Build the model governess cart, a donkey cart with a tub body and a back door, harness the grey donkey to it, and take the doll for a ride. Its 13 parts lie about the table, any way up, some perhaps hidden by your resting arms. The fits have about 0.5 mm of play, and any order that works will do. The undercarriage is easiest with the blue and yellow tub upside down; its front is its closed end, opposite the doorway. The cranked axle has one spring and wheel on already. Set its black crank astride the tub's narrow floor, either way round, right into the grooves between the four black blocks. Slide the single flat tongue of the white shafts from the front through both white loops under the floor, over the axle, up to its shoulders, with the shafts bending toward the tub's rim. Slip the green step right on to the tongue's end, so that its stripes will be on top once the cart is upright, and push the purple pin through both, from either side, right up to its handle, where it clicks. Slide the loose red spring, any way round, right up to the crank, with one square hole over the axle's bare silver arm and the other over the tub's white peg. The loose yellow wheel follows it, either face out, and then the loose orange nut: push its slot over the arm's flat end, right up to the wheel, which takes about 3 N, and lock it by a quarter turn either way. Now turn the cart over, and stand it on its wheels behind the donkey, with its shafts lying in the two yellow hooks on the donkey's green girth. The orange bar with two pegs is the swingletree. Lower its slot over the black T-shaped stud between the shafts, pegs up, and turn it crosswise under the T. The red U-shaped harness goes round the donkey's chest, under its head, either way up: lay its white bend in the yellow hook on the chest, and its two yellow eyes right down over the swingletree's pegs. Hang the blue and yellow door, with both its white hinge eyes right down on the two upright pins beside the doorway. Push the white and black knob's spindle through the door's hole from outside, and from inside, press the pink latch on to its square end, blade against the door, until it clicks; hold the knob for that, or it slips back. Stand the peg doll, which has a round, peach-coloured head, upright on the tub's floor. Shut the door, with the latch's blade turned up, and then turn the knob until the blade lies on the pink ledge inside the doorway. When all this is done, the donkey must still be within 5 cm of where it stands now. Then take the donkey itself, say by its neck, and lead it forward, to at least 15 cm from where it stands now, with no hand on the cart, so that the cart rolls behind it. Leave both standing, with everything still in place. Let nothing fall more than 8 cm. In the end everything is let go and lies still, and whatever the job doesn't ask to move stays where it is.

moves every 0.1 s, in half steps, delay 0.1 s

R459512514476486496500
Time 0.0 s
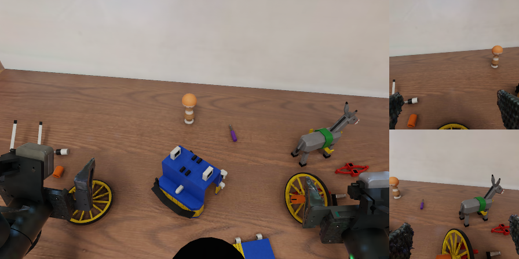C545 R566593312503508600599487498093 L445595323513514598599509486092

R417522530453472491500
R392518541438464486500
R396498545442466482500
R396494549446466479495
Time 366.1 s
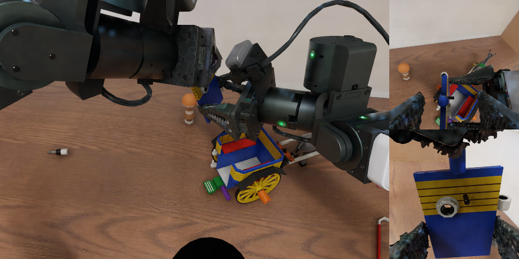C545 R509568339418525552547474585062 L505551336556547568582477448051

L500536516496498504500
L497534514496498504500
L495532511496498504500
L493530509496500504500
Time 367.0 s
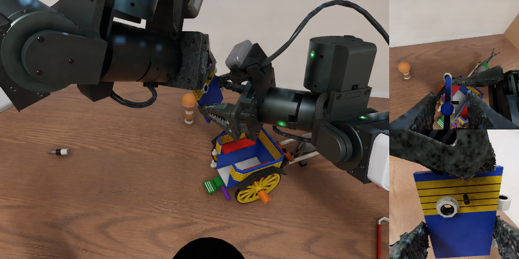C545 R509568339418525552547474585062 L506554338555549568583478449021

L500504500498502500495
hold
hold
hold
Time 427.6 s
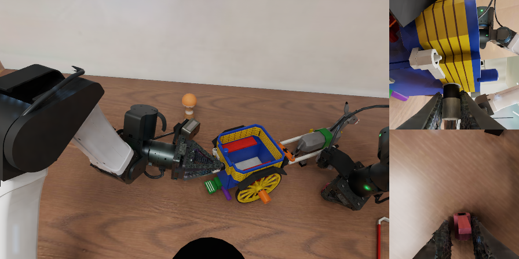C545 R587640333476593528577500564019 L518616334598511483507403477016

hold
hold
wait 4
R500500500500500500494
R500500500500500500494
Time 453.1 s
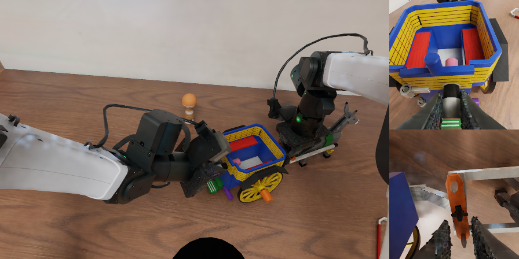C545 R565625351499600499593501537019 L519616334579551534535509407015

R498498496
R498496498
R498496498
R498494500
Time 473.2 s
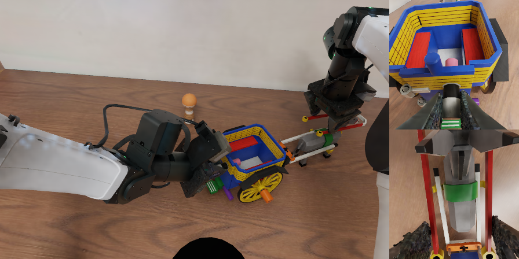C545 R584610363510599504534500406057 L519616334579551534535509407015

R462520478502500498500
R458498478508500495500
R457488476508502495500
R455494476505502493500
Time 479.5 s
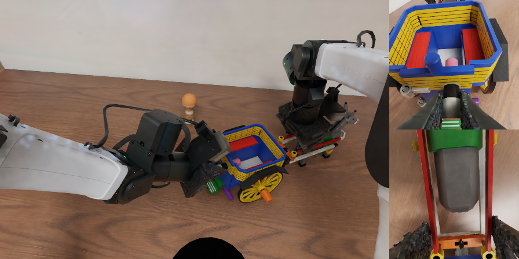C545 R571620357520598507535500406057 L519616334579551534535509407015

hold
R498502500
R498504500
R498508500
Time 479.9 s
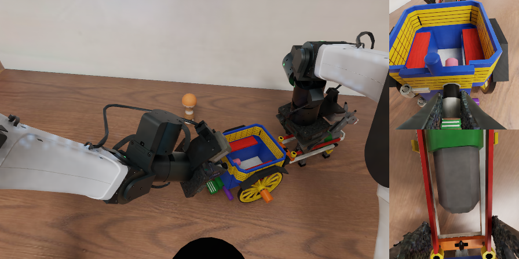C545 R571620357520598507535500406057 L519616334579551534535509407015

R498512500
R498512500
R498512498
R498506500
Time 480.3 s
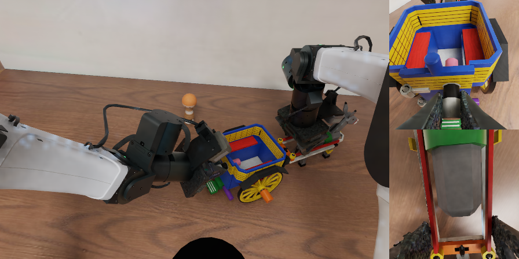C545 R571622357520598508535500406057 L519616334579551534535509407015

hold
hold
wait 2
R498502500500500500514 L500500500500500500514
R498502500500500500512 L500500500500500500514
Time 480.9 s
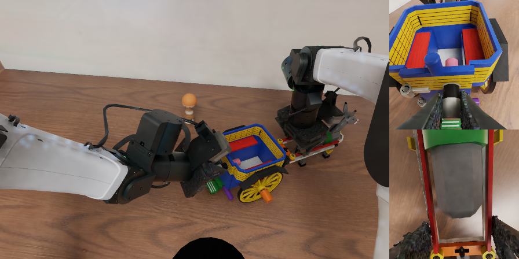C545 R571623357520598508535500406060 L519616334579551534535509407018

R500502498500500500506 L500500500500500500509
hold
hold
R500496502
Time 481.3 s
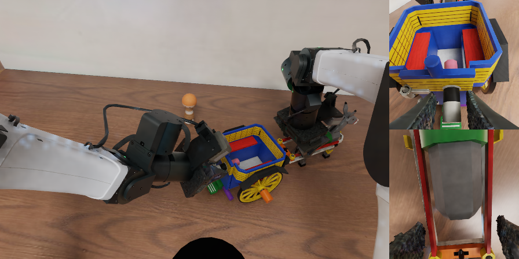C545 R571623357520598507535499406069 L519616334579551534535509407028

R500496502
R500496502
R500496502 L490496499
R498496502 L481492496
R496486500 L458476484
R494476501 L437464476
R490448499 L436452519498498500536
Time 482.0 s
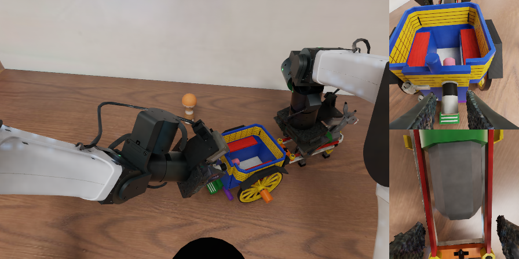C545 R571623357520598507535499406069 L518614332579552534534509406028

R486418499 L450446563498498500536
R507388507510500501500 L466452606491486507518
R531368507512502501500 L479454627487478511500
R565362506518502494500 L477480629476464521500
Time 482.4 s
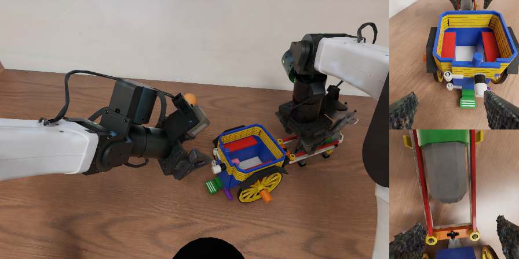C545 R570615354520598502535494407069 L508606342575557535540504409065

R595364505521504486500 L469496636471452527500
R612392497521506470491 L464502642469442531500
R618418492522508456491 L459504649471436535500
R627440485520514442487 L455510649477436534500
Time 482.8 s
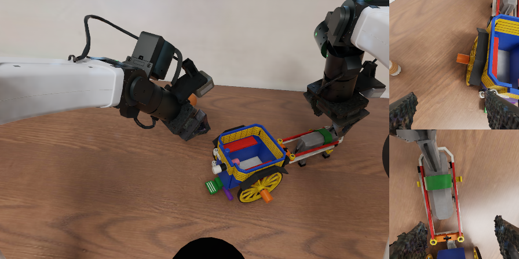C545 R584600354528596508531499405063 L506604360557574535557495418065

R642458472517520432491 L451516650483440532500
R653466465513528424488 L449536650490454523500
R659464458508534421491 L447552652496466517500
R656460456506538421495 L454550603497478510500
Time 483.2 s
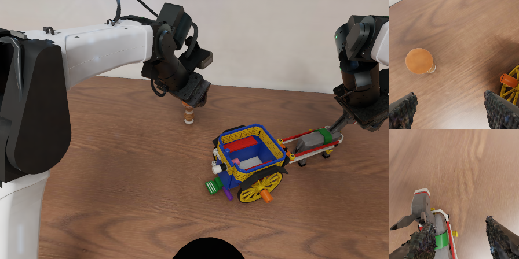C545 R605598354558580514521502402046 L502605383537585539575497434065

R656456454504542419500 L467536554497486508500
R606458459500530442500 L482516518499492506500
R557468464492518465500 L491502513
R520484478490508483500 L491510511
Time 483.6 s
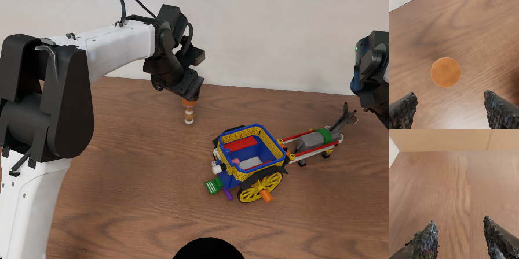C545 R625595350583555505504504400044 L499609391532586539579499439065

R509488489493504491500 L491510511
R505492493495502494500 L493510509
R504494496 L492512505
R502496496 L494512503
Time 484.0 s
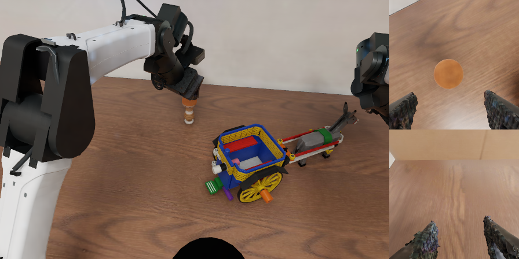C545 R627593349586551502502502400044 L498609392531586541580500440065

L494508503
L496504502
hold
L496498502
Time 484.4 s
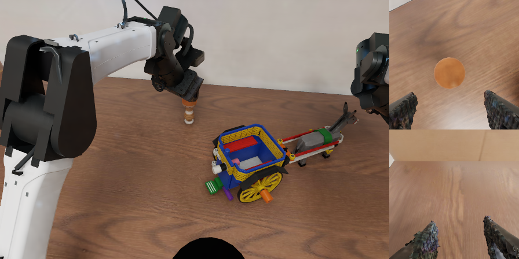C545 R627593348587550502502500400044 L498611392530587540580500440065

hold
hold
hold
hold
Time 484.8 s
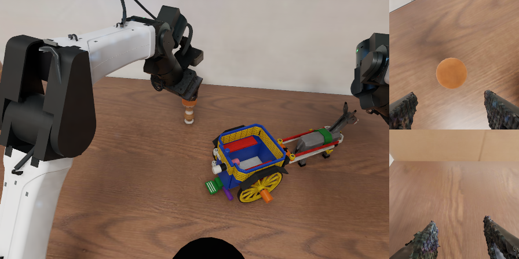C545 R627593348587550501502500400044 L497611393530587540581500441065

hold
L507518509500504498500
L512534519500508498500
L510536517498508500500
L514536515498508500500
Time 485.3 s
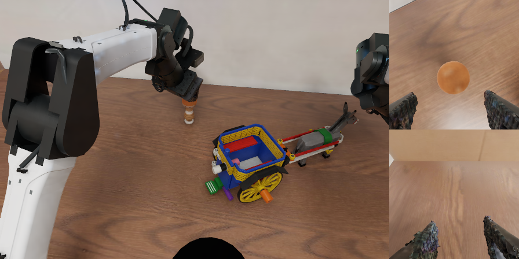C545 R627593348587550501502500400044 L498614395530587540581500441065

L518524514502508498500
L517518512502508498500
L519516508502508498500
L521516506502508498500
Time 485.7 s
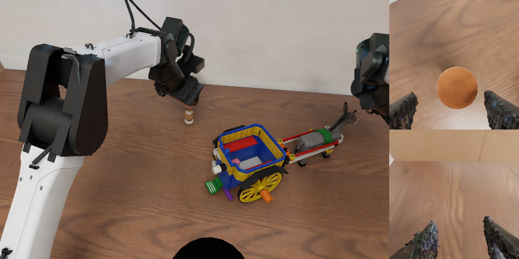C545 R627593348587550501502500400044 L498619397529587539580500440065

L523514506502508496500
L524512504502508496500
L522508502502508498500
L522508500502508498500
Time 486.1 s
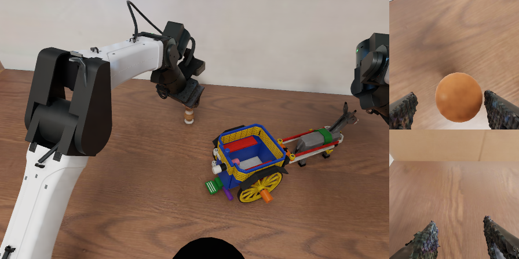C545 R627593348587550501502500400044 L499622399529587539580500440065

L522508502502508498500
L522508502502508498500
L520506500502508498500
L518502498502508498500
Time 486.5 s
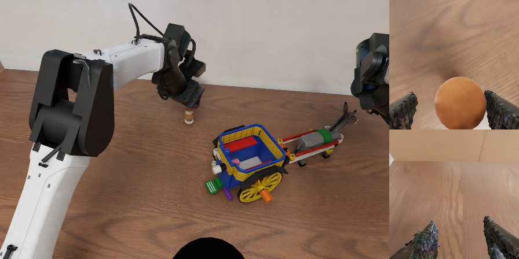C545 R627593348587550501502500400044 L499623400529587539580500440065

L520498498502508498500
L520498498502508498500
L518500496502508498500
L514502495500506498474
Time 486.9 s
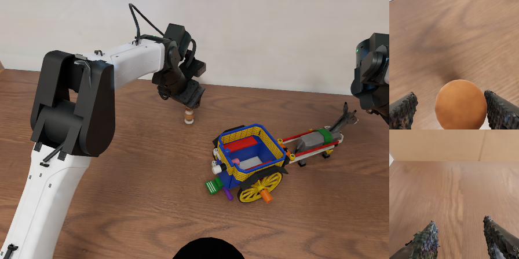C545 R627593348587550501502500400044 L500623400530587539580500440065

L512502495500504498474
L509504493500502500488
L507504493
L505504493
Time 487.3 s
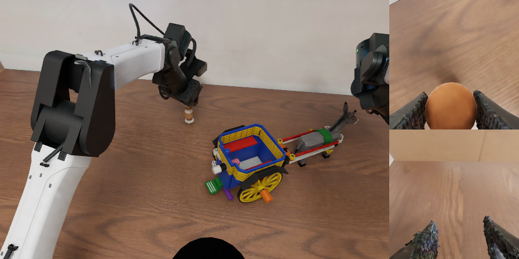C545 R627593348587550501502500400044 L501623400531586540579500438043

L501506494
L497506494498500500507
L496506496
L496504496
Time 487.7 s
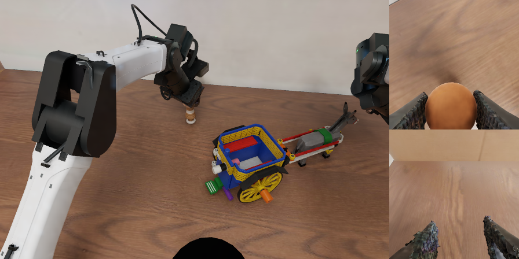C545 R627593348587550501502500400044 L502623400532586540578500438043

L495504494
L496504496
L495504494
L495504494
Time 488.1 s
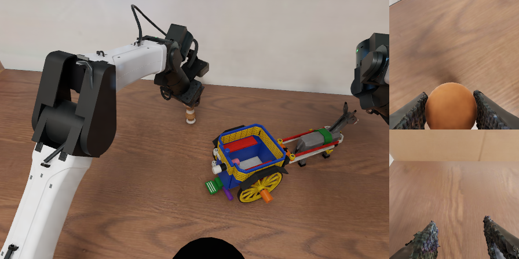C545 R627593348587550501502500400044 L502623400532586540578500438043

L495504494
L496504496
L496504496
L498486496
L496470496
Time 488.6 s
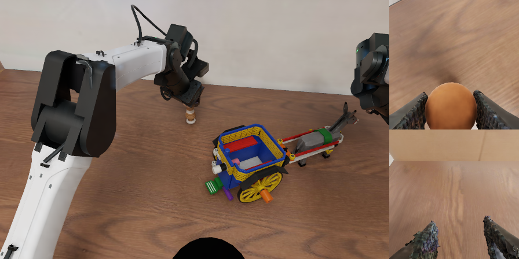C545 R627593348587550501502500400043 L502623400532586540578500438043

L498434484
L504398478
L510360463510500495500
L520322456517500492500
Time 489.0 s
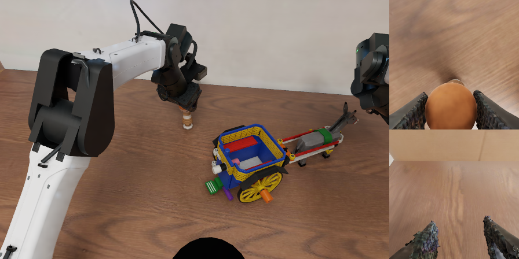C545 R627593348587550501502500400043 L500623394529591531578497438043

L527294447523500490500
L526290443523498490500
L530318439521502492500
L539338444521504492500
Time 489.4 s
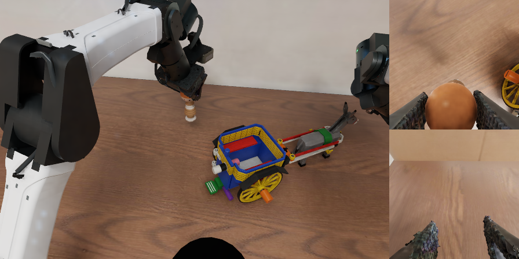C545 R627593348587550501502500400043 L502601380530591529576496435043

L560362440521516492500
L578374438523526490500
L598396432523538488500
L609414427521546488500
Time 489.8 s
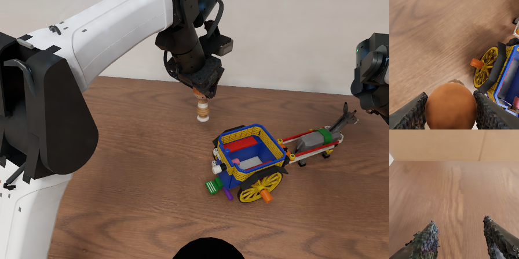C545 R627593348587550501502500400043 L511590368532591525569496428043

L615428424519548488500
L617434426519548486500
L619462428517536486500
L623492425515524486500
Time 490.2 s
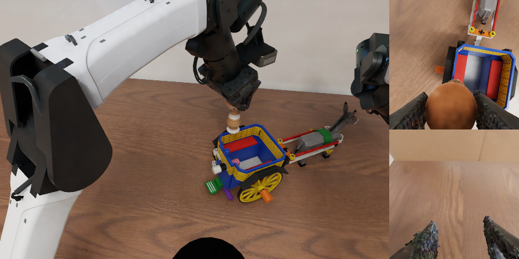C545 R627593348587550501502500400043 L529586353539590519549497413043

L586498453511512489500
L538486476507502493500
L511462509509494491500
L500458522511490491500
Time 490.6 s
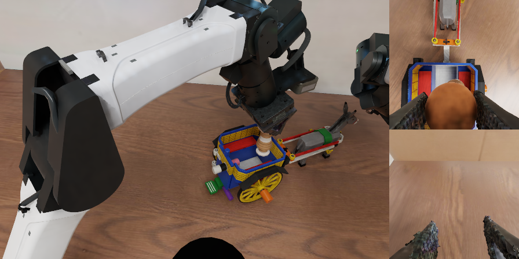C545 R627593348587550501502500400043 L542591342542590514538497407043

L500458522511492491500
L500458522511492491500
L500458518511494491500
L499460514509496491500
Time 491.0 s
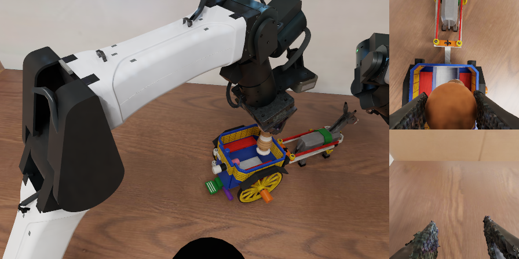C545 R627593348587550501502500400043 L542591343543589515540497408043

L501462510507496493500
L501468506507498493500
L500480500
L500496498
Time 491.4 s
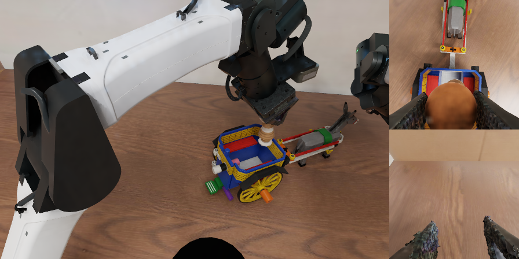C545 R627593348587550501502500400043 L542586345546587520541499409043

L500510496
L500518498
L500518498
L500518498
L500518498
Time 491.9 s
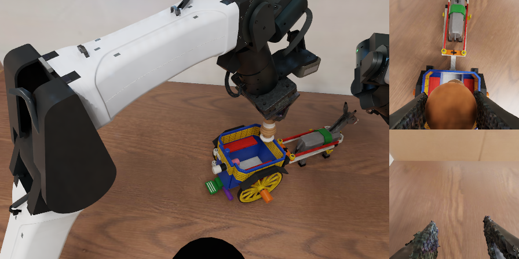C545 R627593348587550501502500400043 L542584345547586521542500409043

L500516498
L502512500
L502508500
L502508500
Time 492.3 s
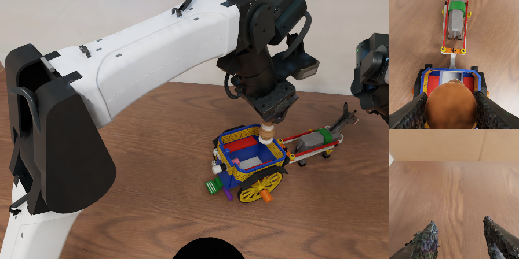C545 R627593348587550501502500400043 L542585345546586521542500409043

L502506500
L502506500
L502506500
L502506500
L500528502501500506500
L500550502501500512500
L498570502502500516500
L498574504504500516500
L500572500504500516500
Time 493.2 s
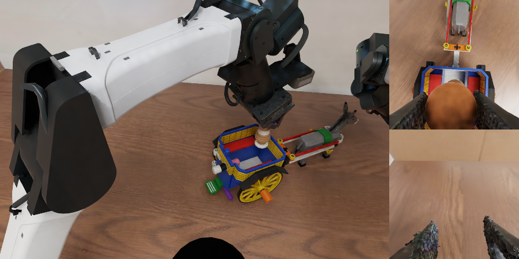C545 R627593348587550501502500400043 L541591347543588522543502410043

L501566494503502514500
L505558491503504508500
L505556491501504506500
L503546492501504506500
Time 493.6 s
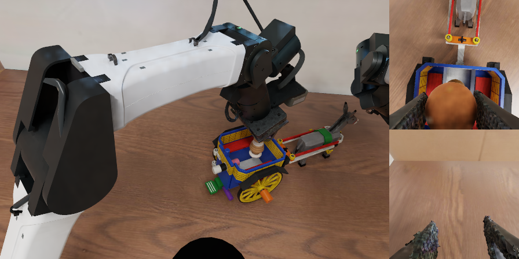C545 R627593348587550501502500400043 L541602347538589524544505410043

L505536491
L505532491
L505530489
L505524489
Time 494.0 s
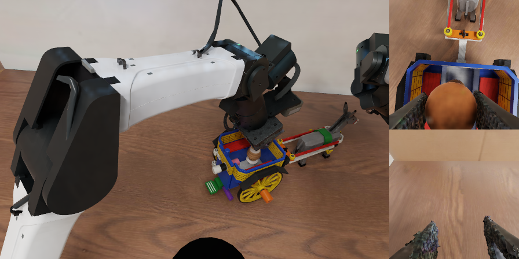C545 R627593348587550501502500400043 L541607347537590524544506410043

L507524489
L507522489
L507524489
L505520489
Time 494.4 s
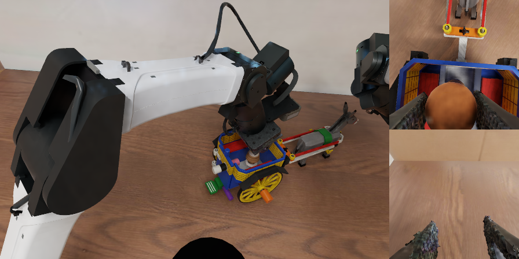C545 R627593348587550501502500400043 L541610347537590524544506410043

L505514489
L505508489
L507506491
L507506491
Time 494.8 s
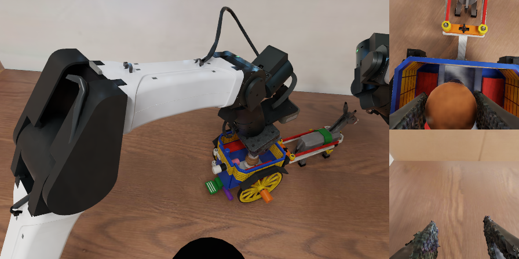C545 R627593348587550501502500400043 L541612347537590524544506410043

L507506491
L505506493
L504506496
L500506498
L500506500
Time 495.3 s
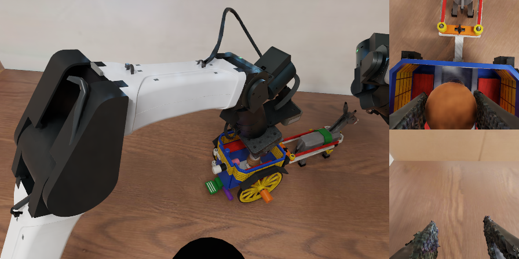C545 R627593348587550501502500400043 L541612346537590524542506410043

L500506500
hold
hold
hold
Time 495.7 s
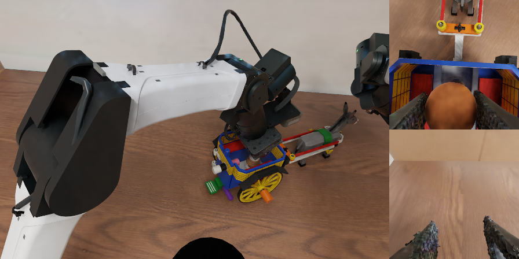C545 R627593348587550501502500400043 L541613346537590524542507409043

hold
L500500500
L500504500
L500504500
L500506498
L500506498
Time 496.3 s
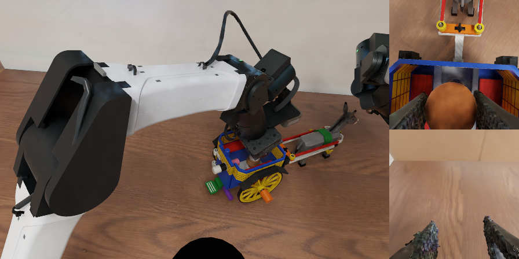C545 R627593348587550501502500400043 L541613346537590524542507410043

L500506498
L498506500
L498506500
L498506500
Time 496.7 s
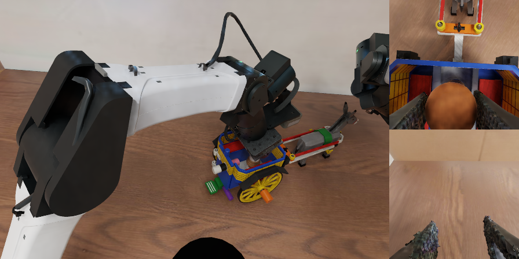C545 R627593348587550501502500400043 L542613346537590524542507409043

L498508500
L498506500
L498506500
L498504500
